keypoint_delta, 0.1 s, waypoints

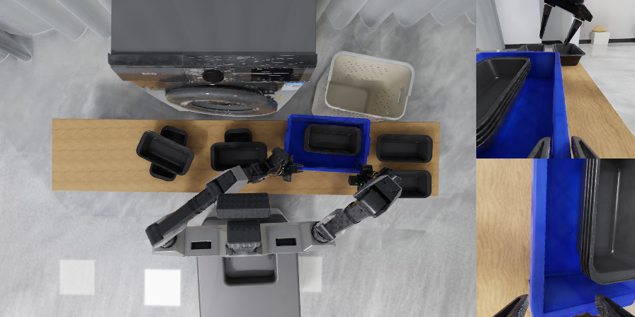R 504 1167 -68, 8 92 39, 0 -39 92, 51. L 257 1212 -61, 87 50 -6, -7 1 -100, 13. Camera 1600, -2 100 -1, 100 2 0

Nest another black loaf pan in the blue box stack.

R591521422534496499536490506 L500501498500502514498502489
